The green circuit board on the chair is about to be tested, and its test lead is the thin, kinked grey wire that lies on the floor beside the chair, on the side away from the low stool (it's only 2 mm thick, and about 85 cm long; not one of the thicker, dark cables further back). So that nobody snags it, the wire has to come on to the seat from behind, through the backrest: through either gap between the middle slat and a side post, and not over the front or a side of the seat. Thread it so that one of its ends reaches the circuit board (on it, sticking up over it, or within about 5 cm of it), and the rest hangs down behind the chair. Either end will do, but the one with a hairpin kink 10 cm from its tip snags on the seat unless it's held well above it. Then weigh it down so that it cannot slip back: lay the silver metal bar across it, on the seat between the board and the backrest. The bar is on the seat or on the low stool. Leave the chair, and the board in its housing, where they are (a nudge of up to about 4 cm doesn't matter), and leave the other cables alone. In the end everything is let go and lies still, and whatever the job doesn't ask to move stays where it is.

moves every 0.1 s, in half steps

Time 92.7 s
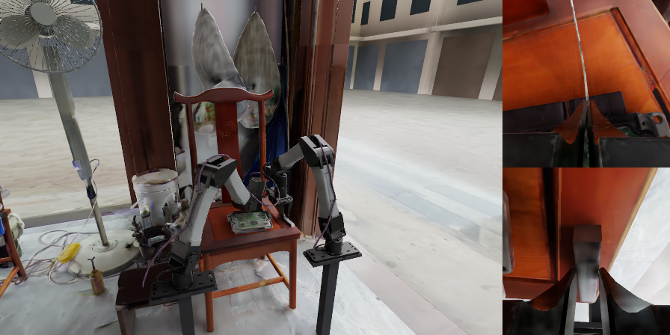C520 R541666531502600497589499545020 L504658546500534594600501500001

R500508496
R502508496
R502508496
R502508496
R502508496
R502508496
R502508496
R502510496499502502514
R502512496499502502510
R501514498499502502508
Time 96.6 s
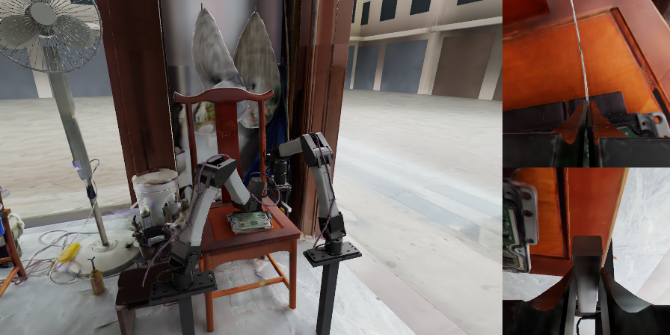C520 R539653537498600492593504536020 L504658546500534594600501500001

R520470492479550488490
R509478500485554490490
R503478508491556491490
R498478513493558492490
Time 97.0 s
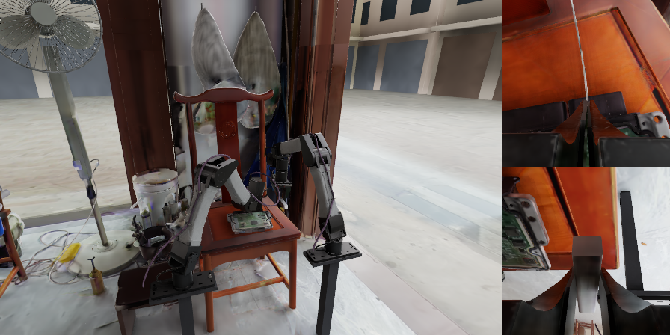C520 R538651539496599488599506512020 L504658546500534594600501500001

R497478516492560494490
R496480518494560495490
R496482518494560495490
R496482518494560495490
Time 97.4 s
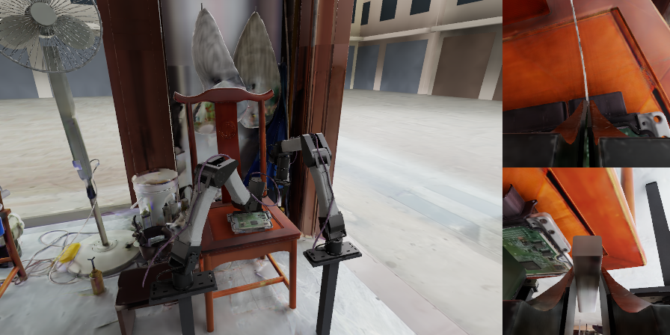C520 R535649542491599488599507485020 L504658546500534594600501500001

R492482521494560495490
R493482523494562495490
R493482523495562496490
R490484524495562496490
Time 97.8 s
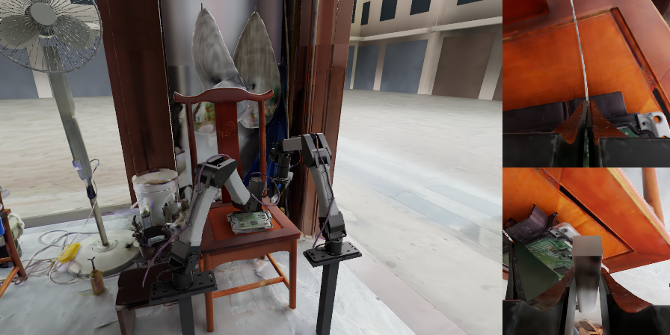C520 R533648546488599489590507458020 L504658546500534594600501500001

R486484529497562496490
R475482537501562498490
R468484542503562499490
R456488550505562498490
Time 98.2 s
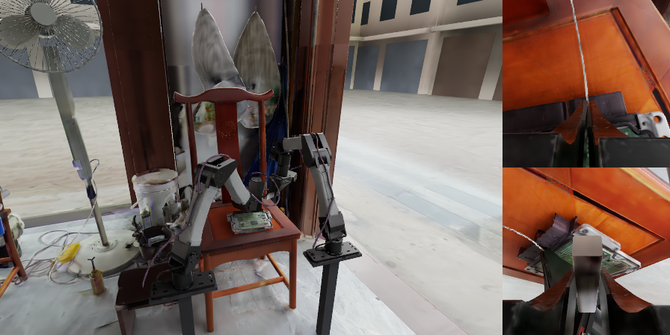C520 R529646549485599491575505434020 L504658546500534594600501500001

R444492555508562497490
R430492561511560496490
R421494562513560495490
R418494567516560494490
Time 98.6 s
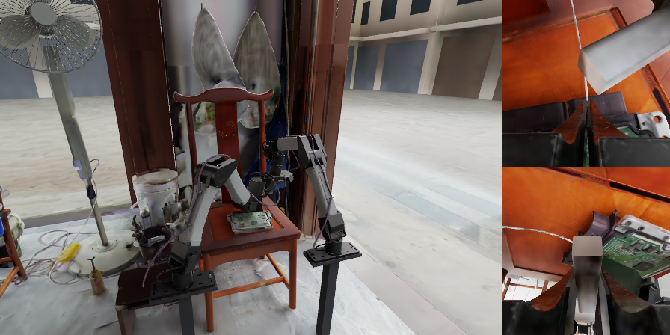C520 R518646555483599496554506416020 L504658546500534594600501500001

R424494570517562493490
R450494560517548493490
R459514556511544487490
R463534553507542481490
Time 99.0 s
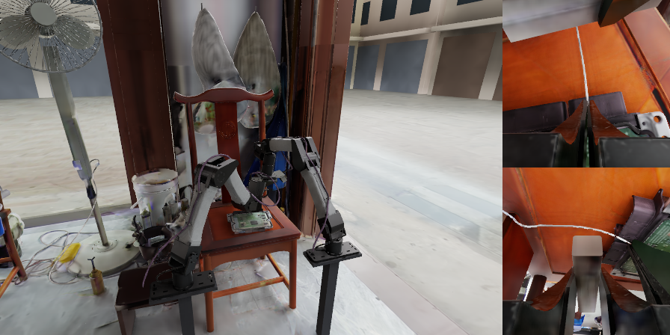C520 R508647561485599502534507406020 L504658546500534594600501500001

R474534545505534480490
R492548521498522477490
R511546505494514475490
R517544511494510475490
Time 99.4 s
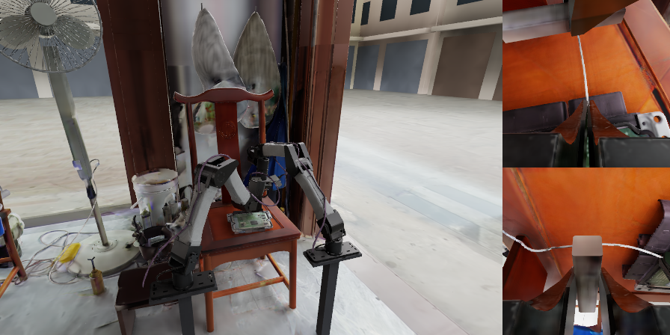C520 R504656564491600499525502403020 L504658546500534594600501500001

R516530508499506479490
R516526503500502482490
R515520501503502486490
R514522503504500487490
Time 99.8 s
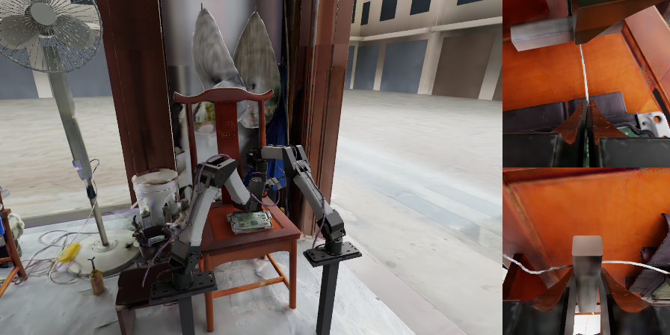C520 R504660564494600497524498403020 L504658546500534594600501500001

R514528503503500486490
R512530503504500487490
R509530509506500487490
R509530509508500488490
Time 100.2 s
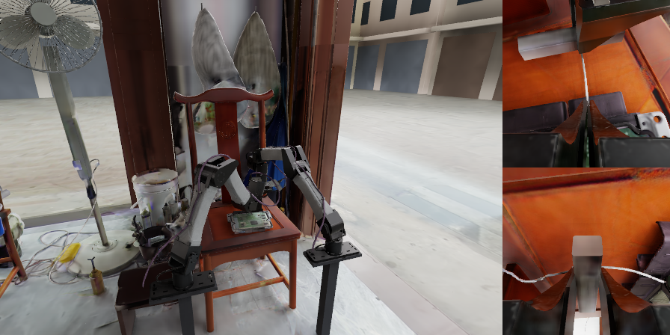C520 R505663563495600495524496403020 L504658546500534594600501500001

R506530510507500490490
R506528510507500490490
R505518513509500491490
R506516514509500491490
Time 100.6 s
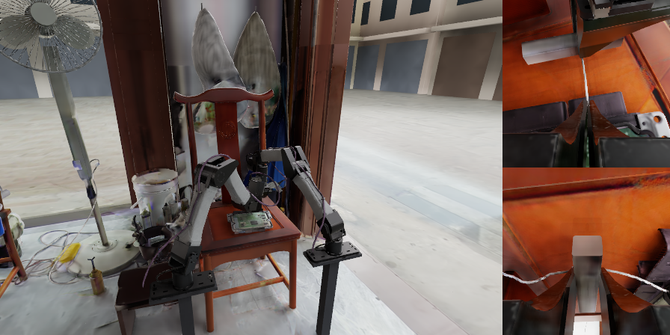C520 R505664563496600495524496403020 L504658546500534594600501500001

R507516512509500491490
R508514511508500488490
R508514511508500488490
R508510511507500490490
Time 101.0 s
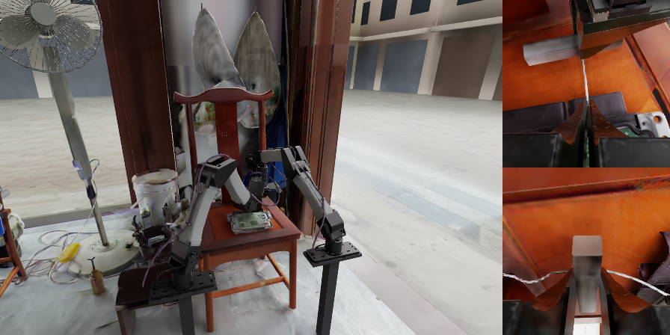C520 R505666563497600495524496403020 L504658546500534594600501500001

R506508510506500492490
R505504509505500494490
R503500508504500495490
R499498506
